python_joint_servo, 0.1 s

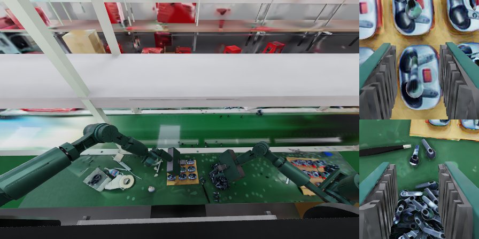R joints -96 59 75 -104 56 75 -67, 288 -235 141, -7 49 -87, 99 14 0, 25. L joints 17 102 71 -59 -65 -8 -44, 351 -36 70, -1 -50 -87, -100 2 1, 25. Torso joints 93. Base. Camera 60 0 930, 64 -2 -76, -2 -100 1
right.servo_j([-1.677, 1.029, 1.300, -1.808, 0.975, 1.304, -1.172])
right.gripper.move(0.025)
left.servo_j([0.299, 1.779, 1.236, -1.022, -1.134, -0.143, -0.769])
left.gripper.move(0.025)
torso.move(0.093)
base.move(0.000, 0.000, 0.000)

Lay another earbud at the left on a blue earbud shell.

left.servo_j([0.300, 1.764, 1.213, -1.021, -1.162, -0.157, -0.704])
